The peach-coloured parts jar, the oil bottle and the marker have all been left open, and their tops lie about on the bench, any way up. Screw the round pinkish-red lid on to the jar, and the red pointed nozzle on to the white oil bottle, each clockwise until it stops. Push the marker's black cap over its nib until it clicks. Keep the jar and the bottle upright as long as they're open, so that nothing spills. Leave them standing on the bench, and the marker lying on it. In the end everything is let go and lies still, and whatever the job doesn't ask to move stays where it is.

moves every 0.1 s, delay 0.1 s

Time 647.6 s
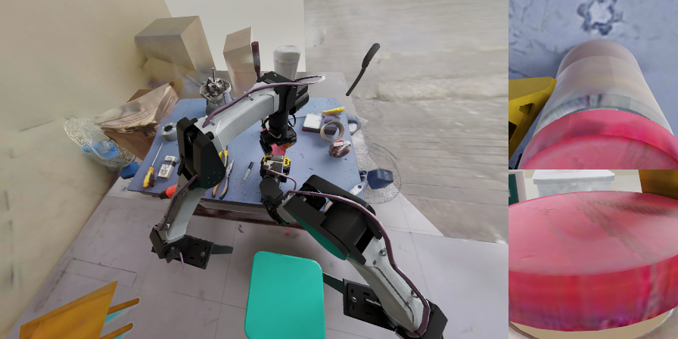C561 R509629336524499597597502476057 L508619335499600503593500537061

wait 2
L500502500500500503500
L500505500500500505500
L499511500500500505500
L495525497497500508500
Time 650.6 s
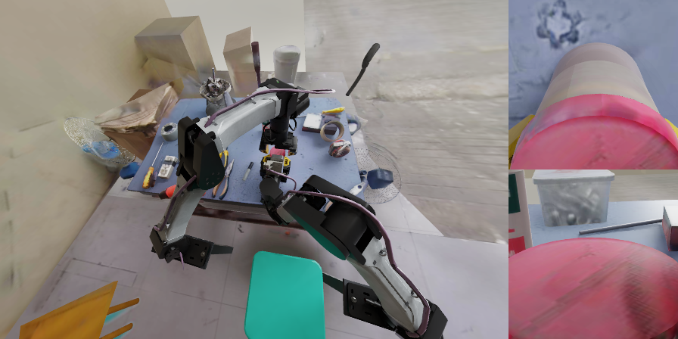C561 R509629336524499597597502476057 L509623334500600504598501482076

L499504501499447499500
L499504502499466499500
L499504502499482499500
L499504502499490500500
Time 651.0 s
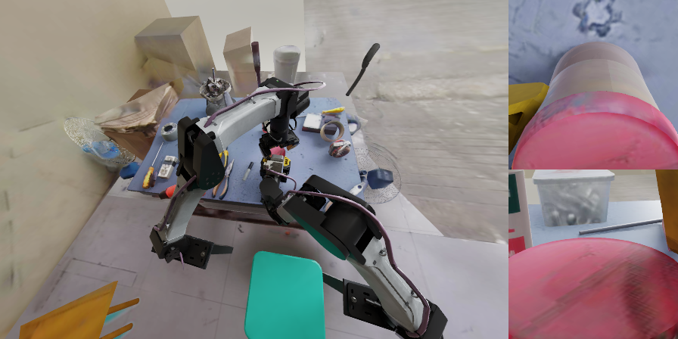C561 R509629336524499597597502476057 L509622334499600504593500538076

L498504501499494500500
L498504501499497500500
L498504501
L499504500
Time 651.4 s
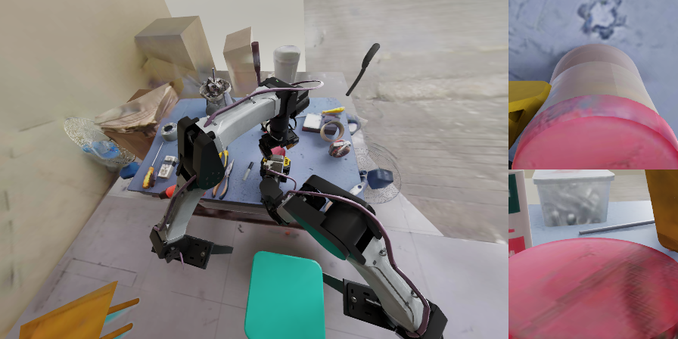C561 R509629336524499597597502476057 L509622335499600504590499543076

L498504499
L498504499
L498503499
hold
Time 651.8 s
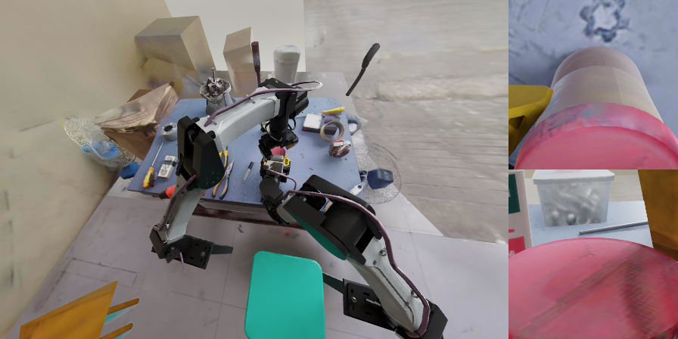C561 R509629336524499597597502476057 L509623335499600503590499544076

hold
hold
L500500500500501500482
L499499501500501500482
L499499502500501500490
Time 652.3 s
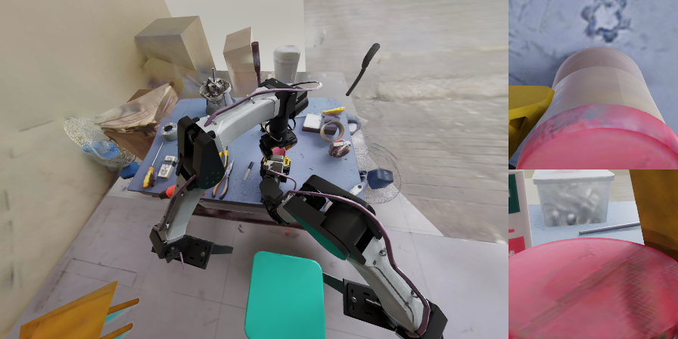C561 R509629336524499597597502476057 L508623335499600503590500544065

L499499502
L499501502500503500500
L499503502500504500500
L499503502501523501500
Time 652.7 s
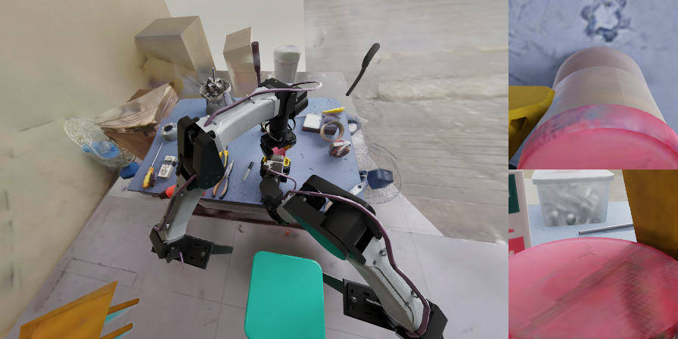C561 R509629336524499597597502476057 L508623335499600503590500543061

L499503501501542501500
L499502502501557501500
L499502502501565501500
L499502502501569502500
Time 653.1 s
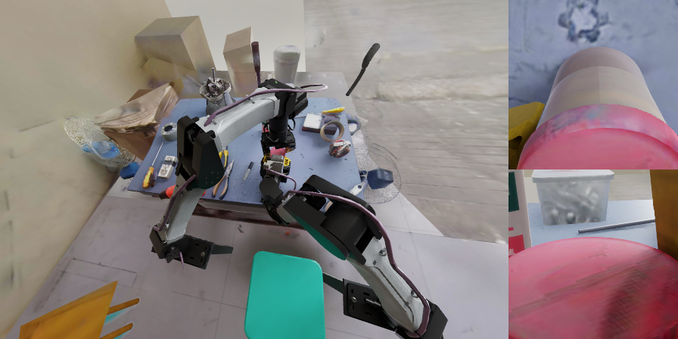C561 R509629336524499597597502476057 L509624335500600503600499508061

L500502502501571502500
L500502502501553501500
L500502502501534501500
L500502502501518501516
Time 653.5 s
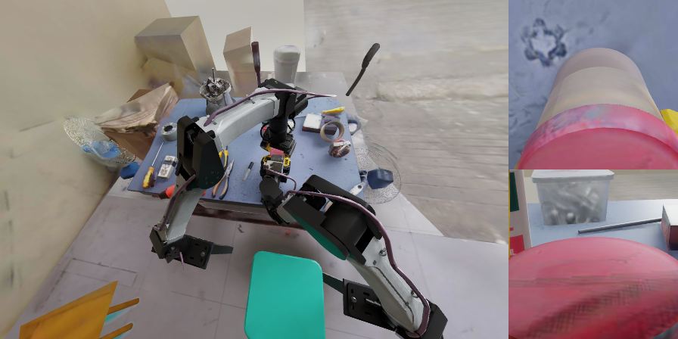C561 R509629336524499597597502476057 L509624334502600503590500456061

L500502502500509501516
L500500502500504501510
L500498502
L500499502500480500500
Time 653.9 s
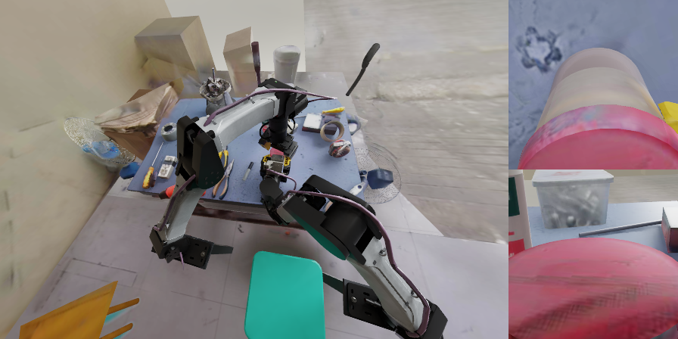C561 R509628336524498597597503476057 L509623334502600503583500444076

L500502501500459500500
L499504501499442500500
L499504501499433500500
L499504501499428500500
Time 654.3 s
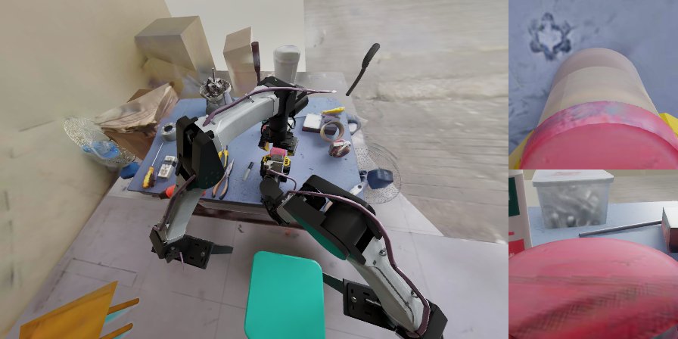C561 R509628336524498597597503476057 L509622335502600504596499473076

L499504501499426500500
L499504501499445500500
L499504501499465500500
L499504501500481501500
